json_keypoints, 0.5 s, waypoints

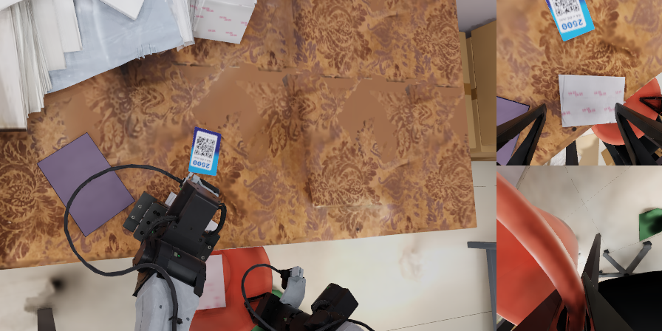R 99 -225 -89, 17 24 -95, -50 -82 -30, 17. L 282 -27 36, 20 -32 -93, -55 -82 16, 98. Camera 299 195 856, 9 -41 -91, -5 -91 41
{"right": {"points": [78.1, -253.9, 25.1, 108.1, -209.8, -83.9, 89.9, -239.7, -94.8]}, "left": {"points": [258.3, 11.0, 147.6, 249.9, -75.1, 45.8, 314.7, 21.3, 26.9]}}

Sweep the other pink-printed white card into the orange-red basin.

{"right": {"points": [78.2, -254.0, 25.3, 104.2, -216.9, -86.3, 94.3, -233.2, -92.2]}, "left": {"points": [249.7, 11.1, 120.7, 242.9, -74.3, 17.9, 306.2, 23.8, 0.1]}}
